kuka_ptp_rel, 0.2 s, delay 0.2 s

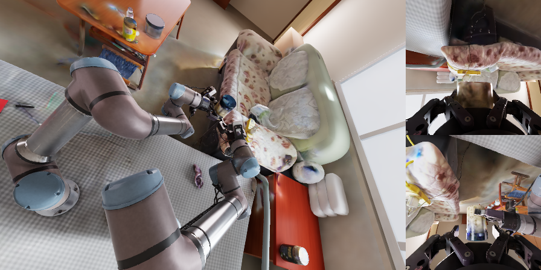R joints 42 -106 132 -162 -35 -37, 540 -304 231, 89 24 -39, -26 97 0, 87. L joints 52 -53 90 -202 -120 8, 643 -272 168, 35 -91 -22, 93 36 0, 85. Camera -6 -12 801, 55 -25 -79, 26 -85 45

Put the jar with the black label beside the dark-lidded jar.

R: GRIP(87.6)
L: PTP_REL {A1 0.06, A2 0.06, A3 -0.07, A4 -0.11, A5 0.02, A6 -0.02}
L: GRIP(45.3)
